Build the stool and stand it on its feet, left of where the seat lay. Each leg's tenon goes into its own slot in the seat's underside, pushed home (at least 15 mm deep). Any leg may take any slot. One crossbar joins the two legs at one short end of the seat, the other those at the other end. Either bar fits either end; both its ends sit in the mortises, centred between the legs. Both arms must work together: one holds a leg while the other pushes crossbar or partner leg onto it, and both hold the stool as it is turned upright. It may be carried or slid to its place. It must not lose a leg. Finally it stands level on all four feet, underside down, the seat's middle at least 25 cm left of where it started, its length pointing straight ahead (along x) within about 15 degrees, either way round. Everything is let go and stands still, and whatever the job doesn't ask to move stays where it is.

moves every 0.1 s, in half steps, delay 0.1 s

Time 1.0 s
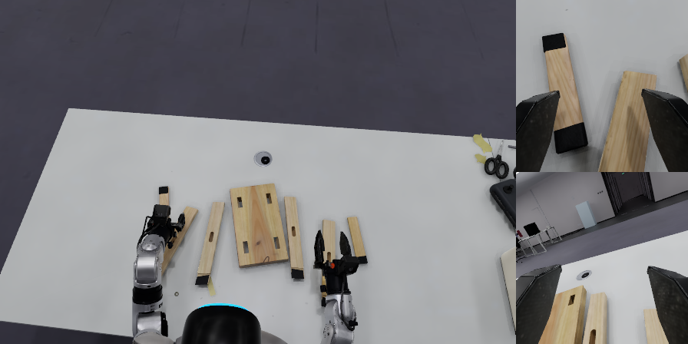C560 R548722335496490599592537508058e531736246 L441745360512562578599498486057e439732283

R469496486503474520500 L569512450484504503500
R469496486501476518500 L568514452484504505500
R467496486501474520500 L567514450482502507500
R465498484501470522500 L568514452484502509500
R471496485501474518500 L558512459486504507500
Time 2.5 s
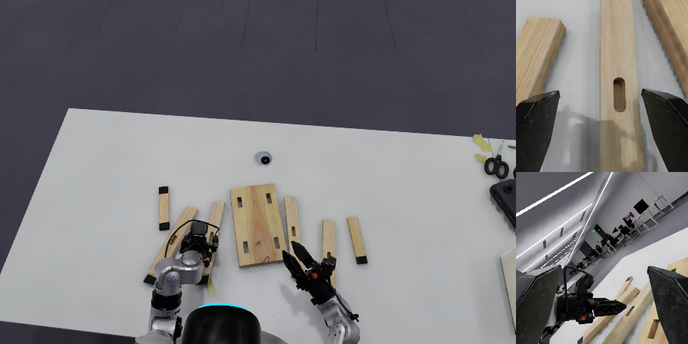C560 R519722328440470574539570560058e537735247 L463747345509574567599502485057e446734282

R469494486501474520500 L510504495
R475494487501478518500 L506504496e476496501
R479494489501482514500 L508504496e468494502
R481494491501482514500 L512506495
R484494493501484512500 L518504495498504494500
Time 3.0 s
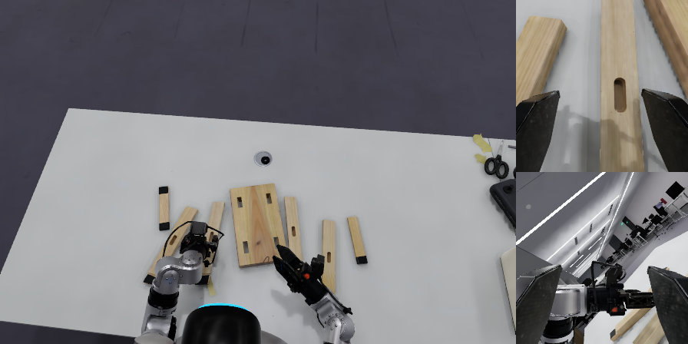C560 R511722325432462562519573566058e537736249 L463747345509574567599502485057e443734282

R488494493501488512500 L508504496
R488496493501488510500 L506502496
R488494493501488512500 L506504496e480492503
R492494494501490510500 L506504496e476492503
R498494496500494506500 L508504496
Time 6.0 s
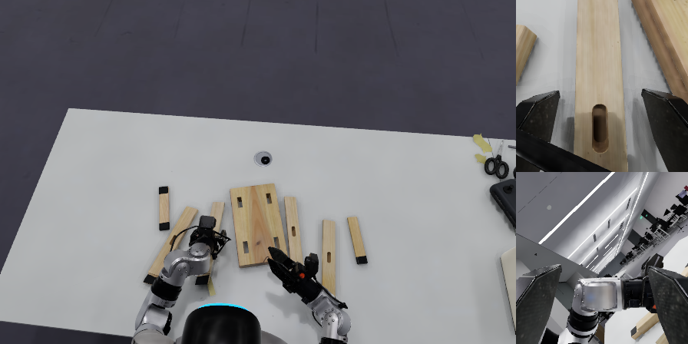C560 R507721324428456554506574567058e537736252 L468753352512575565599499483057e440731286

L503510516
L503510516
L503508516
L501504512
L501504512
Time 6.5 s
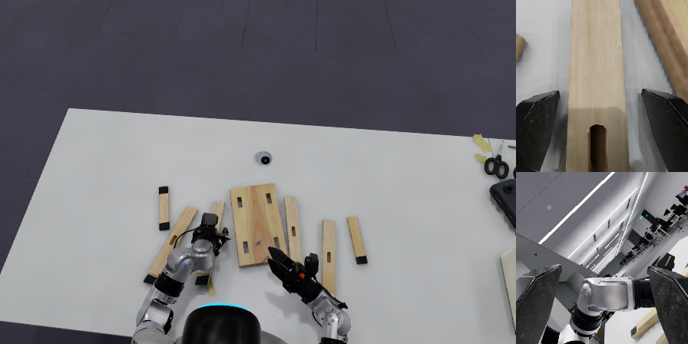C560 R507721324428456554506574567058e537736252 L469756355511575565599499483057e440730288

L503504512
L501502510502500502460
L500498508502500502460
L502496504502500500460
L500496504502500500467
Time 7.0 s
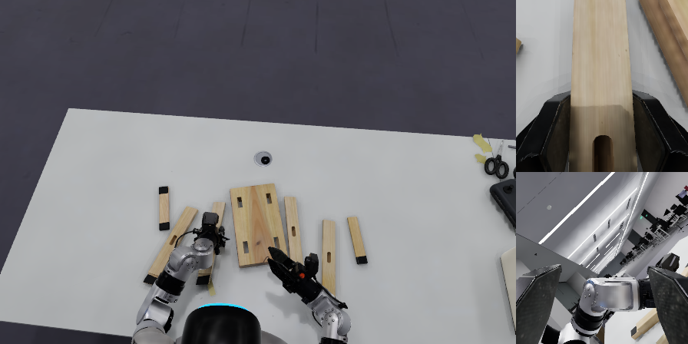C560 R507721324428456554506574567058e537736252 L469758356511575565599500483034e441730289

L500494504502500500467
L500494504502500500467
L500496504
L500496504
L500494504
L500496504
L500496504
L500496504
L500496504
L500494504
L500496504
L500496502
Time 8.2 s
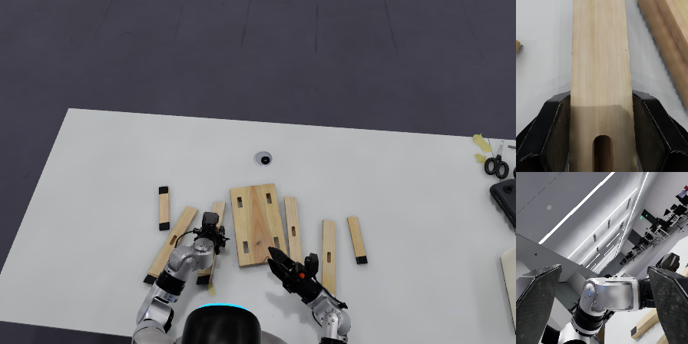C560 R507721324428456554506574567058e537736252 L469757356511575565599500483034e441730289

L500496502
L500496502
L500496502
L500496502
L500496502
L500496502
L500496502
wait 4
L502474500500500496490
L504450498502502492490
L510436491505506480490
L513438487506510470490
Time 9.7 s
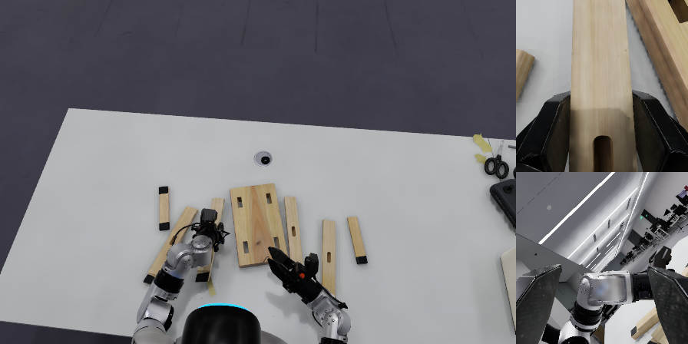C560 R507721324428456554506574567058e537736252 L469752357513573567599498483034e440729289

L515444485510510461490
L517452483512512457490
L519454483514512455490
L517452487514512455490
L519450487514512453490
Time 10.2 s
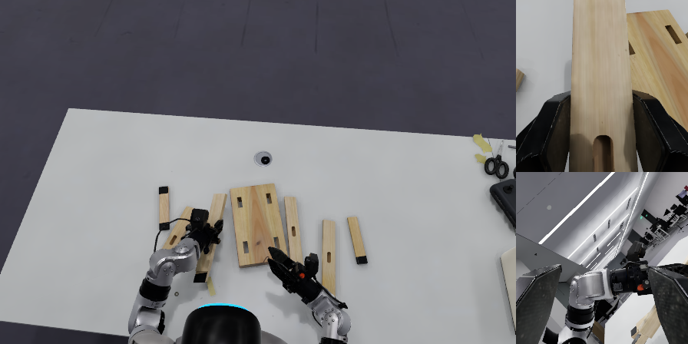C560 R507721324428456554506574567058e537736252 L471741354536561571593474475034e436730285

L517450487514512453490
L517450485514512453490
L517450485514512453490
L515450485514512453490
L515450485514512453490
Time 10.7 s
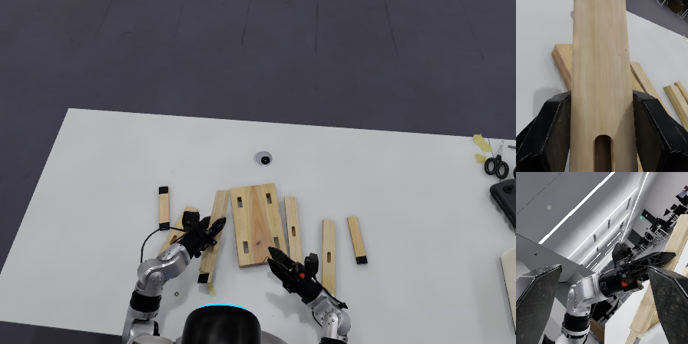C560 R507721324428456554506574567058e537736252 L473732351558538572578450463034e433732279

L515450483513512451490
L515450483513512451490
L513450483514512453490
L511452483514512453490
L511454483512512453490
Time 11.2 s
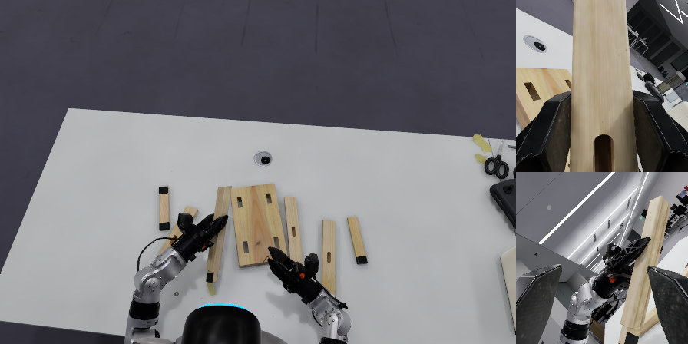C560 R507721324428456554506574567058e537736252 L476721349572508569555433450034e435734274

L511456483511512451490
L511456483512512453490
L509456483512512453490
R476498509 L509456483512512453490
R459496518 L509460483510512455490
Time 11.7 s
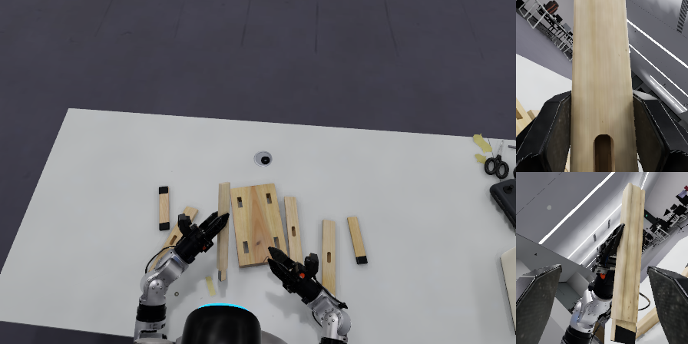C560 R507721324429456554506574567058e536736252 L479712346575476562527426439034e439736272

R459498516 L505476488506510468490
R463498516 L507482488505508474490
R465496514 L507486490503508478490
R465494516 L507484490503508478490
R471496512 L506490492501508482490
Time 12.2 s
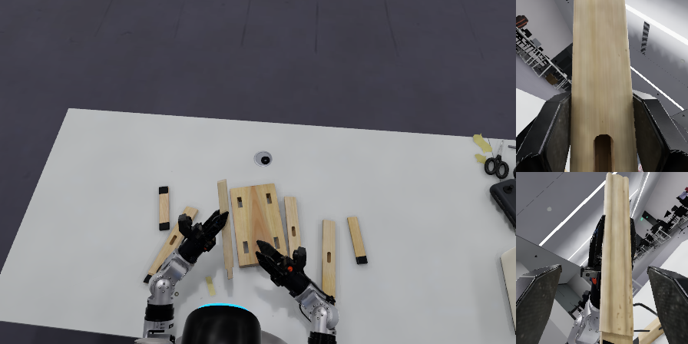C560 R499719328429455555506574567058e532737255 L480706345571457556509426433034e443737272

R474498509 L508488492501508484490
R480498507 L508492492501506488490
R482496507 L508492492501506488490
R484496507 L508494492501506488490
R482494507 L508494494499506488490
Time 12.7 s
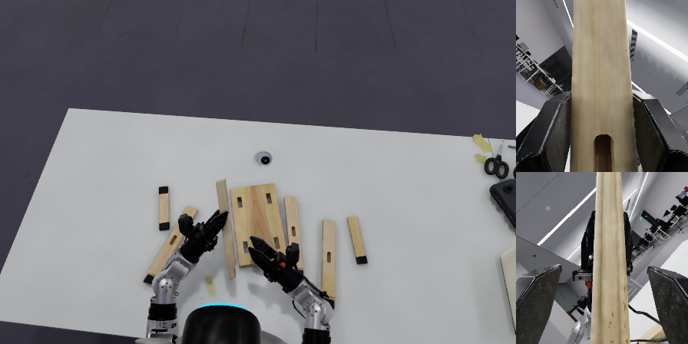C560 R496718330429456555506574567058e530738257 L480704344568450554502428431034e445738272

R482494507 L508494494499506490490
R486496505 L506496494500506492490
R490498501 L506498494500504494490
R492500500 L506500494498504494490
R492500498 L506500494498504494490
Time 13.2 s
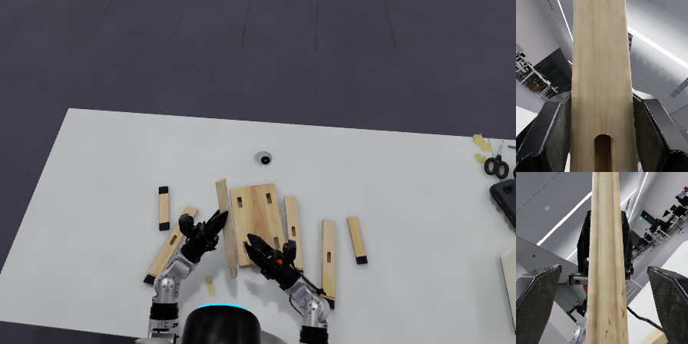C560 R494718331429456555506574567058e529738258 L481703344567448553499428430034e446738272

R494500500 L506502494498504496490
R494500500 L506502494498504496490
R494500500 L506502494498504496490
R494502498 L506502494498504496490
R494500498 L506502494498504496490
R494500498 L504500496
R494502500
R494502498
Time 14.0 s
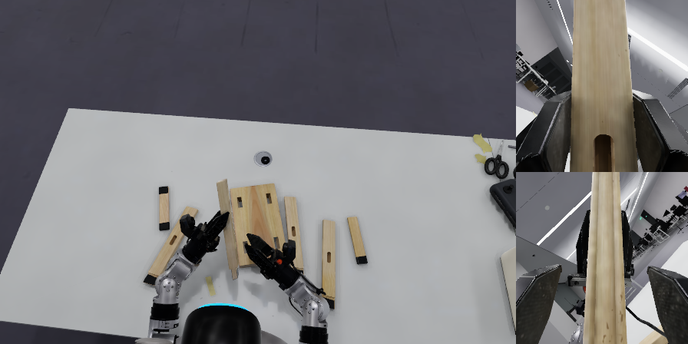C560 R494717331429456555507574567058e529738259 L481703343567447552497428431034e446738272

R494502498
R494500498
R494500498
R496500498
R496500498
R494500498
R494500498
R494500498
R494500498
R494502498
R496502498
R496500498
R496500500
R480494509
R465488518502496498500
R469492514
R471496514
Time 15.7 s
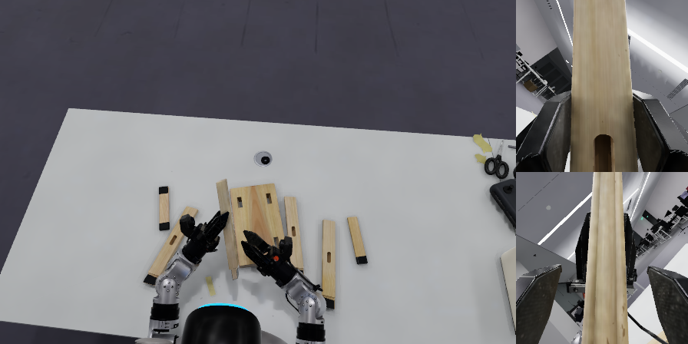C560 R492716333428456554506573568058e528738261 L481703343567447552497428431034e446738272

R471496514
R469492516
R475494511
R478494509
R478494509
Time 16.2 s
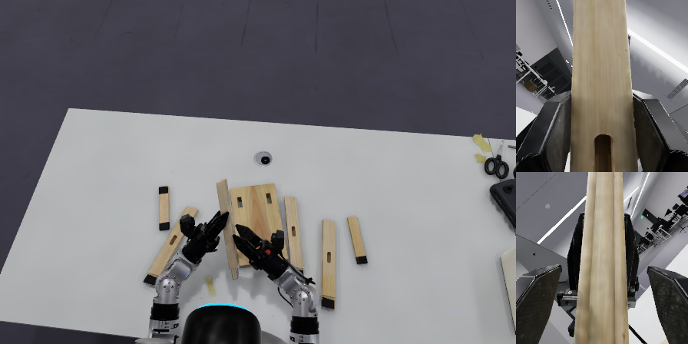C560 R487714336428456554506573568058e526738264 L481703343567447552497428431034e446738272

R478494509
R480496507
R480496507
R482494505
R486496503500496498460
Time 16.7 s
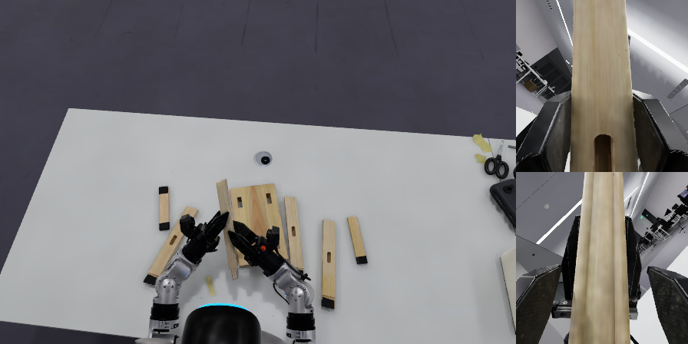C560 R485713338428456554506573568058e524738266 L481703343567447552497428431034e446738272

R490498501500496498460
R490500499500496498460
R492502498500498498467
R492502498500498498467
R492502498500498498467
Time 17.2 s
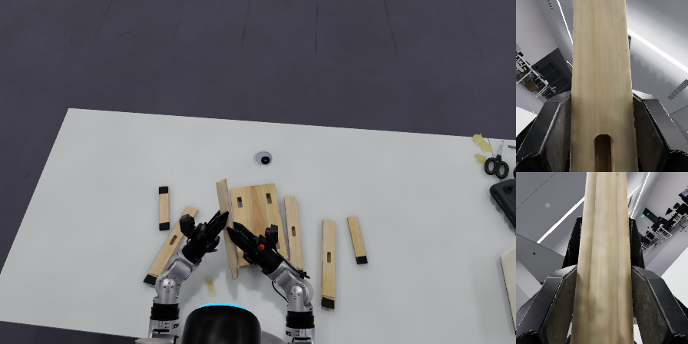C560 R484712338427456553506573568034e524738267 L481703343567447553497428431034e446738272

R492502498
R492502498
R492502500
R494502500
R496502500
R496502498
R496502498
R496502498
R496502498
R496502498
R496502498
R496502500
R496502500 L502502500500502500523
R496502500 L502502498500502500523
